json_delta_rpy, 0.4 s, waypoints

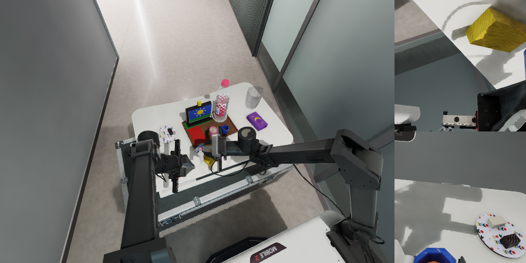R 441 80 108, 44 88 -19, 87 -36 35, 22. L 374 137 127, -3 -68 -73, 88 -37 30, 0. Camera 142 209 709, 52 -20 -83, -37 -93 0

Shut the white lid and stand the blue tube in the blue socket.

{"right": {"position": {"x": -1.0, "y": 1.2, "z": -5.3}, "rotation": {"roll": -0.3, "pitch": 0.9, "yaw": 0.3}, "grip": 0.00}, "left": {"position": {"x": 10.6, "y": -7.6, "z": -2.4}, "rotation": {"roll": -1.0, "pitch": -0.8, "yaw": -0.4}}}
